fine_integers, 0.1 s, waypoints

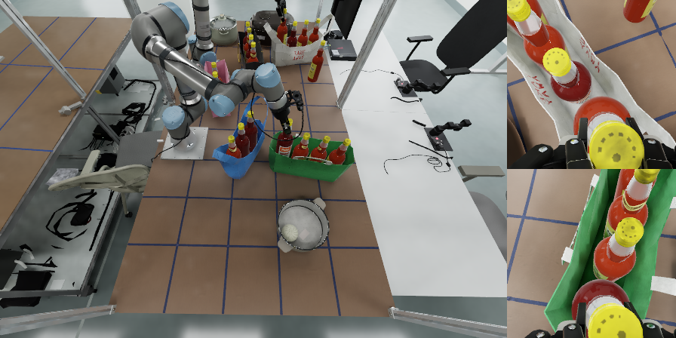R 576 -504 307, 37 6 -93, 15 -99 0, 37. L 616 506 319, 35 -13 -93, -35 -94 0, 37. Camera 425 -1127 1007, 0 50 -86, 100 2 1
57587,-50391,30749,-30454,-2329,-5898,3719,61566,50551,31895,29696,-5391,5838,3654

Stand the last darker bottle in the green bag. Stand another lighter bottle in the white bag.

57638,-50500,27190,-30416,-2320,-5946,18,61462,50461,27434,29707,-5260,5900,55
